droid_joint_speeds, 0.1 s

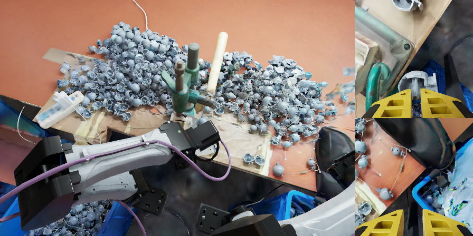R joints -49 69 68 -65 -2 -3, 180 -358 208, 29 -29 -91, -71 -71 0, 13. L joints -45 66 37 -51 -13 13, 166 50 67, 28 4 -96, -80 -54 -26, 4. Camera -35 1 702, 44 14 -88, 31 -95 0

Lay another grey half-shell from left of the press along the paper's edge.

[0.00, 0.00, 0.00, 0.00, 0.00, 0.00, 0.86, -0.27, 0.80, 0.52, 0.07, 0.02, 0.17, 1.00]
